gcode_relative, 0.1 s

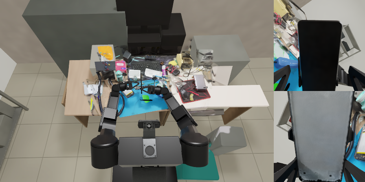R 496 12 156, 8 99 10, 53 4 -85, 72. L 530 44 179, 14 -98 10, -53 1 85, 99. Camera -116 45 1207, 49 1 -87, -2 -100 -2

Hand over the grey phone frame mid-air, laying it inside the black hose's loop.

T1 G91 G1 X0.0 Y0.0 Z-0.6 A0.0 B0.0 C0.0 S31.8
T2 G91 G1 X-0.1 Y-3.3 Z0.1 A0.0 B0.0 C0.0 S98.9
